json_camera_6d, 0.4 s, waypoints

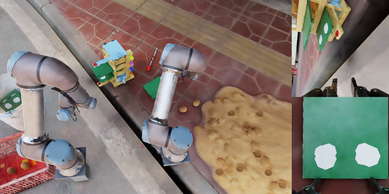R 206 -149 1740, -2 49 87, -57 -72 40, 86. L -491 -28 1496, -1 -45 89, -3 89 45, 28. Camera 1546, 6 -52 -85
{"right": {"position": [0.206, -0.149, 1.740], "rotation": [-0.819, 0.491, -0.295, -0.573, -0.717, 0.397], "gripper": 0.086}, "left": {"position": [-0.491, -0.028, 1.496], "rotation": [1.000, 0.021, 0.018, -0.027, 0.892, 0.451], "gripper": 0.028}}

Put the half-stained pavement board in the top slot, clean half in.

{"right": {"position": [0.218, -0.156, 1.744], "rotation": [-0.818, 0.494, -0.295, -0.575, -0.716, 0.396], "gripper": 0.086}, "left": {"position": [-0.511, -0.039, 1.488], "rotation": [0.999, -0.016, 0.052, -0.007, 0.905, 0.426], "gripper": 0.028}}
